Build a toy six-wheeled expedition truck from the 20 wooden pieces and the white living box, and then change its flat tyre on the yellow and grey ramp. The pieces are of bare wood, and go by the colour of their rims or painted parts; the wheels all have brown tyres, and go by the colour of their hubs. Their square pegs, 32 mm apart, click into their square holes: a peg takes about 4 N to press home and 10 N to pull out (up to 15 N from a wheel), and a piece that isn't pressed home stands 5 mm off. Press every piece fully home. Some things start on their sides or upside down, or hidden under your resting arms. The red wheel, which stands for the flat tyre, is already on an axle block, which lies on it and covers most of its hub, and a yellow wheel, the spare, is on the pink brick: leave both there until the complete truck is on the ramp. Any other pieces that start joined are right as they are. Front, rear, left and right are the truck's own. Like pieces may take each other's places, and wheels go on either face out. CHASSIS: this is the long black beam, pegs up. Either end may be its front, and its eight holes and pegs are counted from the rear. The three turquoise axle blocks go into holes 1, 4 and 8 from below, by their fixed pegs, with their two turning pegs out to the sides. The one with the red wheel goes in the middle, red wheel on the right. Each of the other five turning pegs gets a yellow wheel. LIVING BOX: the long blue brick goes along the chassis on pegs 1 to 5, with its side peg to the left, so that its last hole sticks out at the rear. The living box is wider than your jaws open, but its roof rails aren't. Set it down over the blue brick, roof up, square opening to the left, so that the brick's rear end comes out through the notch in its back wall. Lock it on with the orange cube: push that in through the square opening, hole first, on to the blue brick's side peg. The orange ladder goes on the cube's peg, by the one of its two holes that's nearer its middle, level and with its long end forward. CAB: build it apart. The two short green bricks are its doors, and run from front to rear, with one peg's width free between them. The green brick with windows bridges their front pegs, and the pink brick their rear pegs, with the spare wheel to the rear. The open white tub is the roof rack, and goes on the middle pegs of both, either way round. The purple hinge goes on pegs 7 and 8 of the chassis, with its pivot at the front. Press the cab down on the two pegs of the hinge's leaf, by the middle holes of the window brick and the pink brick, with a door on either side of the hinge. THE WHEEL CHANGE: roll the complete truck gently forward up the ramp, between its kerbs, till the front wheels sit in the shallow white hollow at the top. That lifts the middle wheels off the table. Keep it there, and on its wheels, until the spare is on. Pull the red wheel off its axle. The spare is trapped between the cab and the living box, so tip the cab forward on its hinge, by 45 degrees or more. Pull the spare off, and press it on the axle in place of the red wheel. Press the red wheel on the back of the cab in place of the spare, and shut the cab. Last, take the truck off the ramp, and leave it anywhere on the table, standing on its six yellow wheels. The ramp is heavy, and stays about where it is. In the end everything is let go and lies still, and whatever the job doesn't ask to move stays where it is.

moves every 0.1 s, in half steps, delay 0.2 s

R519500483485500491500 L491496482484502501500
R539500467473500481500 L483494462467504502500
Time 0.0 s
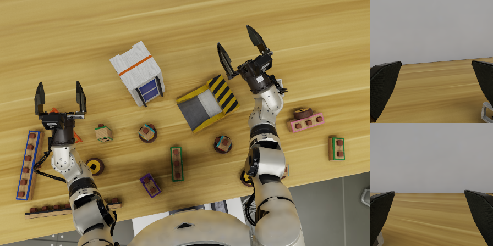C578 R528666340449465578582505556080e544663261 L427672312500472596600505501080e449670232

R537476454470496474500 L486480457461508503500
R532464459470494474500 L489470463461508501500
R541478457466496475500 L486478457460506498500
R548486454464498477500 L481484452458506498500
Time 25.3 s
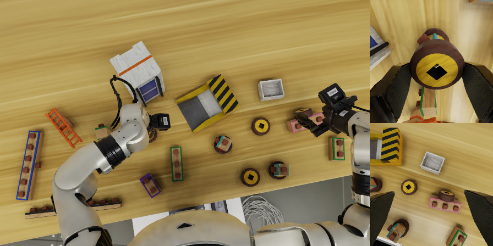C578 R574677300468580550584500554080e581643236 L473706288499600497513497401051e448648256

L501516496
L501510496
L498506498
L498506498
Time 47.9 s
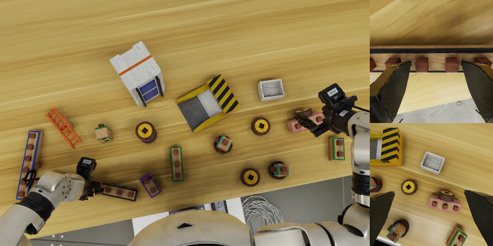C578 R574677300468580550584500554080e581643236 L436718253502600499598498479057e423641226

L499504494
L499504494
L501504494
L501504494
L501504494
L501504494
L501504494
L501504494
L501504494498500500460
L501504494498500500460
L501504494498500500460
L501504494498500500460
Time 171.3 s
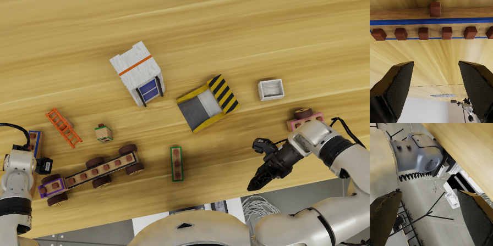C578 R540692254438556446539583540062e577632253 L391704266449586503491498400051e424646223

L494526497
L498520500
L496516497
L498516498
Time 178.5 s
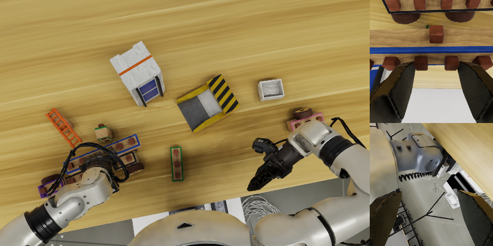C578 R540692254438556446539583540062e577632253 L446691271476585547408495461046e422641222

L510510481
L507512485
L505514487
L505518485498502498490
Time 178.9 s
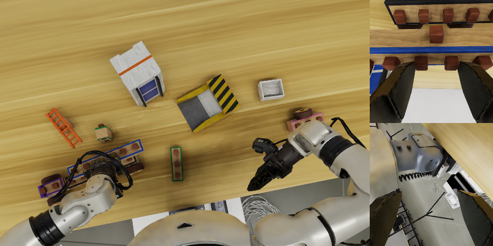C578 R540692254438556446539583540062e577632253 L448692268477585548408497461046e422642221

L504514489
L504516491
L503518494
L501520494
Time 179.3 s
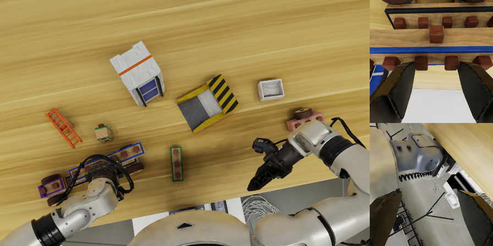C578 R540692254438556446539583540062e577632253 L449694267477585548408497461046e423643220

L499514494
L499510494
L501508494
L501508494
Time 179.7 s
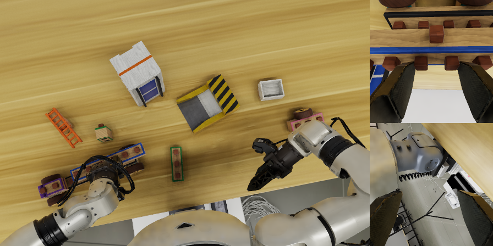C578 R540692254438556446539583540062e577632253 L449696267477585548408497461046e423644219

L501506494
L502506492
L501506494
L499504496
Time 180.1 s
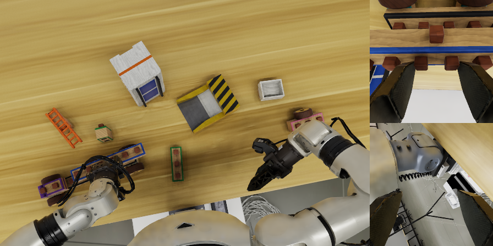C578 R540692254438556446539583540062e577632253 L449696267477585548408497461046e423644219

hold
hold
hold
L500498498
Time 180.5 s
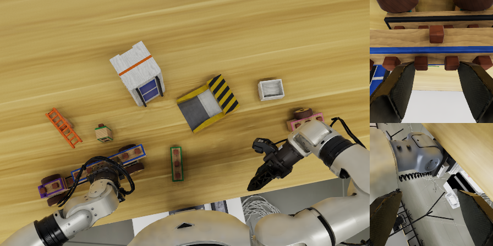C578 R540692254438556446539583540062e577632253 L449697266477585547408497461046e423644219

L501496496498498500490
L501498496
L502502498
hold
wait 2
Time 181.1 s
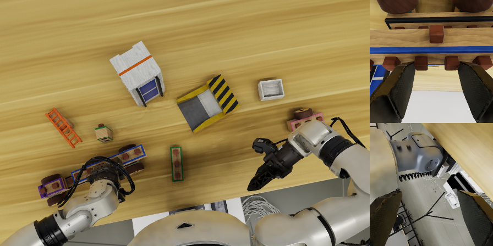C578 R540692254438556446539583540062e577632253 L449697266478585547408497461046e423644219

hold
L500502498
L500504498500502500490
L500506498
L500508498
L500506500
L500508500
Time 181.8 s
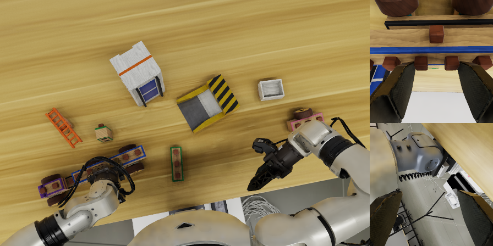C578 R540692254438556446539583540062e577632253 L449698265478586546408497461046e423644219

L500510498
L500510498
L500508498
L500504498
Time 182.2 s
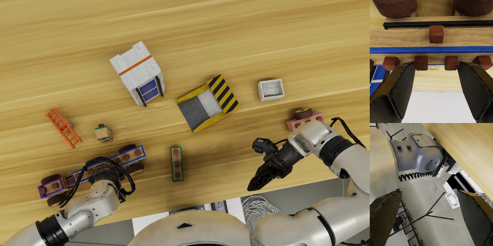C578 R540692254438556446539583540062e577632253 L449699266477585547408497461046e423645219

L498504498
L498504498
L498504498
L498504498
L498504498
L498504498
L498504498
L498504498
L498504498
L498504498
L498504498
L501514496
L501522494496500499490
L503530486492500498490
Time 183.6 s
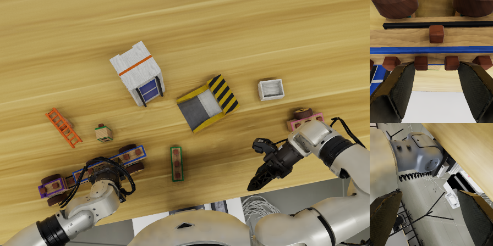C578 R540692254438556446539583540062e577632253 L449699266478585547408497461046e423645219

L502536478488500498490
L503536476486500497490
L502534478488500498490
L502534478486500497490
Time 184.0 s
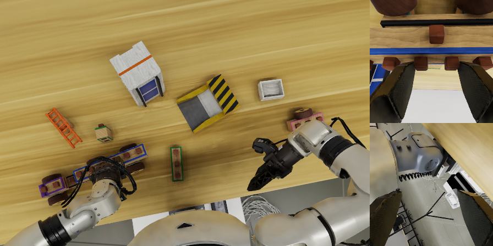C578 R540692254438556446539583540062e577632253 L449699267477584549408497461046e424646219

L502518488493500497490
L502504498498500498490
L503504496
L502508492
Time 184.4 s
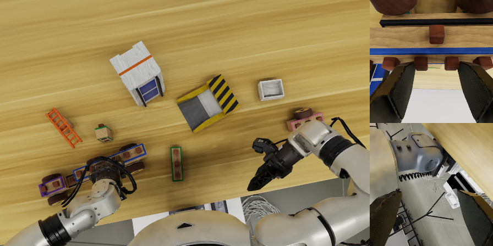C578 R540692254438556446539583540062e577632253 L449699267477584549408497461046e424647219

L503510493
L503510493
L504510491
L503510493
L503510493
L503510493
L503510493
L503510493
L504510491
L503510493
L503510493
L503510494506500503490
L503508496515498509490
L503514493513498509490
L500520490505498505490
L496530481495498503490
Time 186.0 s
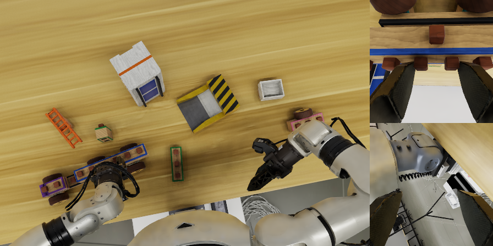C578 R540692254438556446539583540062e577632253 L450699267475580554408498461046e424648218

L494536477489498502490
L497536475488500500490
L497536473486500499490
L497536471484500499490
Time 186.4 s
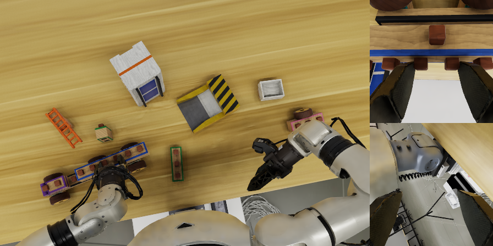C578 R540692254438556446539583540062e577632253 L450699268473576559408498460046e425650217

L498536469484500499490
L498536469482500499490
L498520479488500500490
L498506489494500501490
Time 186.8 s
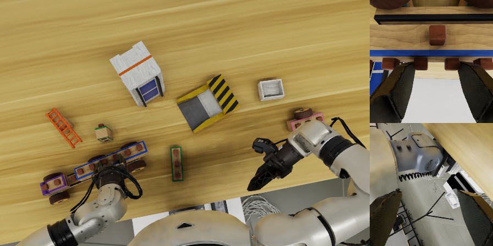C578 R540692254438556446539583540062e577632253 L450699269473576559409499460046e425650217

L498508487492500500490
L499510485492500500490
L499514484492500500490
L499514484492500500490
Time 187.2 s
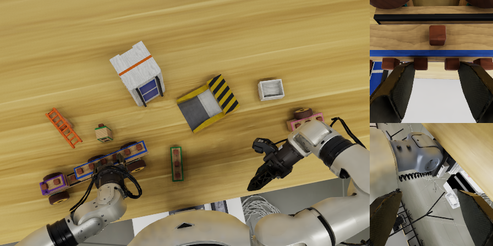C578 R540692254438556446539583540062e577632253 L449699269473576559408499460046e425650218

L499514484492500500490
L499512484492500500490
L499514484492500500490
L497514483492500500490
L497514483492500500490
L499514484492500500490
L499514484492500500490
L499514484492500500490
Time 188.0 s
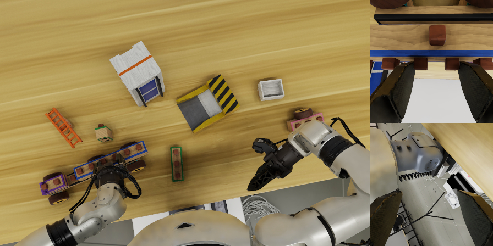C578 R540692254438556446539583540062e577632253 L449699269473576559408499460046e425650217

L499514484492500500490
L500514488503500505490
L502514492515500509490
L502516492517502509490
L502522492511502508490
L501532482499502504490
L503540474489502502490
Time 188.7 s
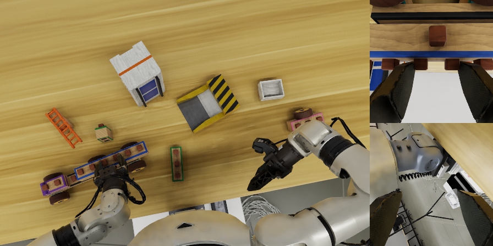C578 R540692254438556446539583540062e577632253 L450699269469567567409499459046e426653215

L504542470486502499490
L504540468482502499490
L506540467480502498490
L509540465480502498490
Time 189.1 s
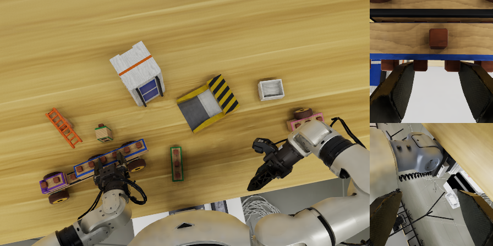C578 R540692254438556446539583540062e577632253 L449699271468563570409500458046e427654215

L507542465480502498490
L509540465480502498490
L509540465480502498490
L507526475484504499490
L507510485490504498490
L507512483490504498490
L506514481490502500490
L505514483490502500490
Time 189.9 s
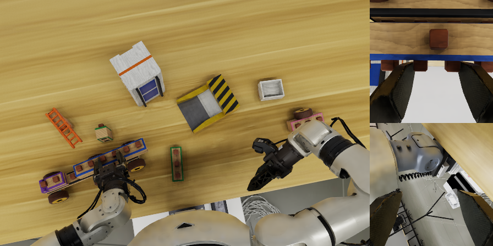C578 R540692254438556446539583540062e577632253 L449699271468564570409500458046e427654215

L505514483490502500490
L505516483490502500490
L505516483490502500490
L505514487492502500490
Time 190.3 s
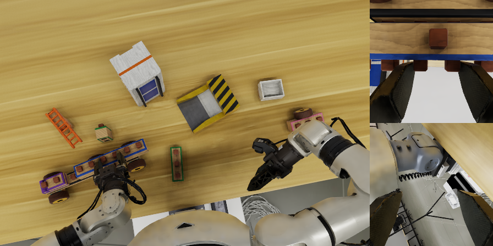C578 R540692254438556446539583540062e577632253 L449699271468564570409500459046e427654215

L503514486492502500490
L503514486492502500490
L503514486494502501490
L503514486494502501490
L503512486494502501490
L502512488492500500490
L502514488492500500490
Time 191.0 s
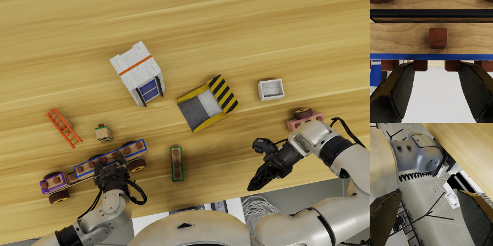C578 R540692254438556446539583540062e577632253 L449699271468564570409499459046e427654215

L503514486492502500490
L503514486492502500490
L503514486492502500490
L501514486492500500490
L502512488503500505490
L503512493509500506490
L503512493507500505490
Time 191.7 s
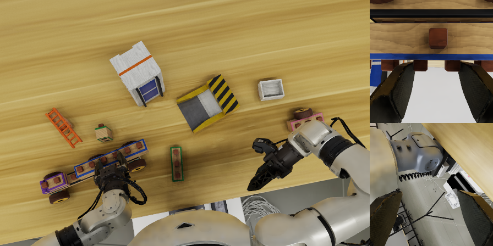C578 R540692254438556446539583540062e577632253 L449699270468564570409499459046e427653216

L499514484505500505490e501466612
L498518477496500501490e505476580
L493520472492500500490
L487520471492494500490
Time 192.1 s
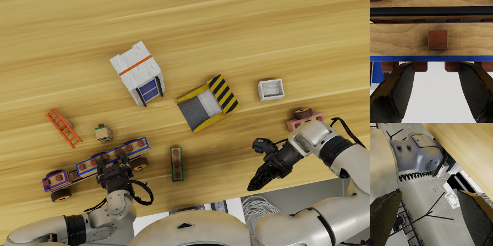C578 R540692254438556446539583540062e577632253 L451699272468558574408499461046e427651227

L497514483492498500490
L497514485494498501490
L495514485494498501490
L495514485494498501490
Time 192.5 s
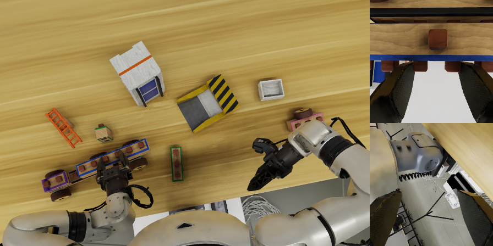C578 R540692254438556446539583540062e577632253 L450699271468559574408499461046e427649232

L497514485494498501490
L497514485494498501490
L497514485494498501490e498506489
L497514485494498501490e498506487
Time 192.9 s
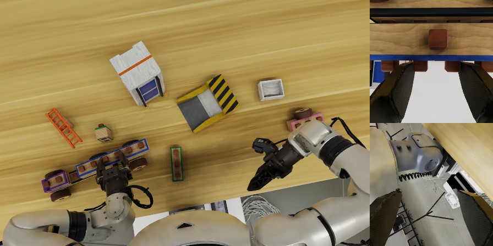C578 R540692254438556446539583540062e577632253 L450699271468559574408500460046e427649232

L497514485494498501490e498506487
L496512487494498501490e498506487
L496510489494498501490
L496512489494500501490
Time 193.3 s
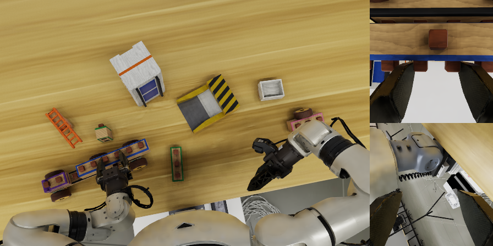C578 R540692254438556446539583540062e577632253 L450699271467559574408500460046e427649232

L496512489494500501490
L496512487494498501490
L496512487494498501490
L496512489494498501490
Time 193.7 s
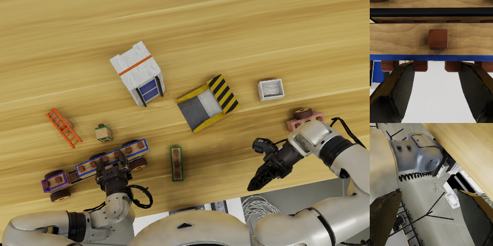C578 R540692254438556446539583540062e577632253 L450699271467559574408500460046e427649232

L498512489494498501490
L498512487494498501490
L498512487494498501490
L498512487494500501490
L498512487494500501490
L496512487494498501514
L497514485494498501513
L499514485494500501511
L499514485493500503500
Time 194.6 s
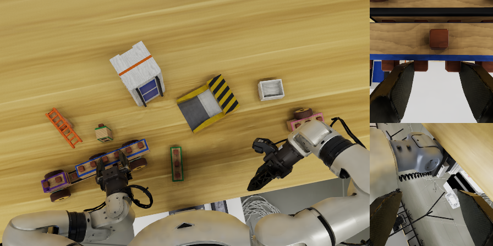C578 R540692254438556446539583540062e577632253 L450699271467559574409500459055e427649232

L498514487493500503500
L496514487493500503500
L496512487494500501500e498504489
L496512487494500501500e498504489
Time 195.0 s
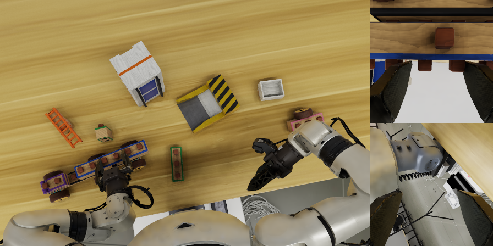C578 R540692254438556446539583540062e577632253 L451699271468559574408500460055e427649232

L496510491
L496512489493500503500
L496512489493498503500
L494512489493498503500
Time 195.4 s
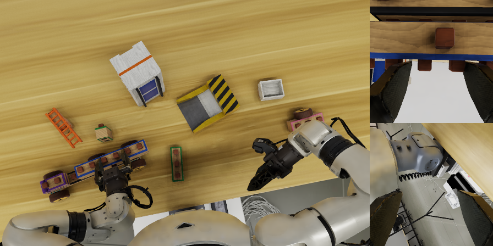C578 R540692254438556446539583540062e577632253 L451699271468559574408501460056e427649232

L496512487493498503500
L496512487493498503500
L494514487493498503500
L494514487493500503500
L496514487493500503500
L496512487493500503500
L496512487493500503500
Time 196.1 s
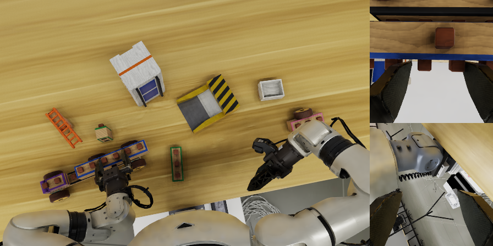C578 R540692254438556446539583540062e577632253 L450699271468559574409501460056e427649232

L496512487494500501500
L496512487493500503500
L496512487493500503500
L499490482493498503500
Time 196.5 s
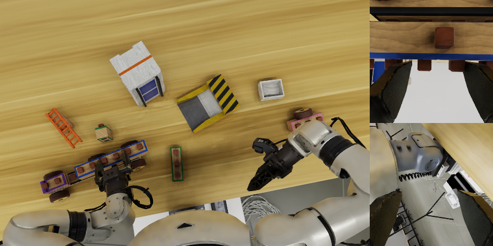C578 R540692254438556446539583540062e577632253 L450699271468559574408500460056e427648232

L500468478490498500500
L504468480498498500500
L510466490500492488500e488494465
L510464492498484479500e488494465
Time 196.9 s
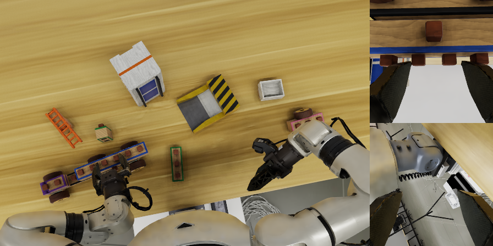C578 R540692254438556446539583540062e577632253 L450696267466563570409497459058e426646231

L506460503495476473500
L506468511494474466500
L501484504488472465500
L502488502489470463500
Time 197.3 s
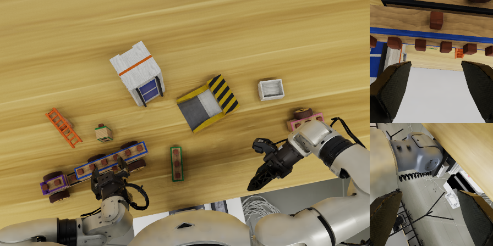C578 R540692254438556446539583540062e577632253 L450693265466569564414504449058e424644228

L503488505489470463500
L502490502489470463500
L501492504489470463500
L501494504489470463500
